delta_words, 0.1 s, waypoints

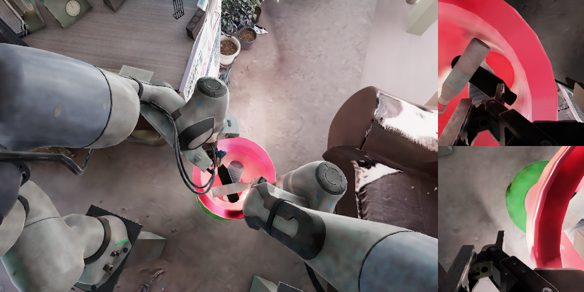R 154 801 124, -19 98 3, -80 -18 58, 80. L -52 782 259, -11 98 -15, -78 1 63, 80. Camera 1041, 0 93 36, 100 0 0

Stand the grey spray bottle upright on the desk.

R right 1 up 13 near 2 open 5 L up 12 near 2 tipaway 0 open 5
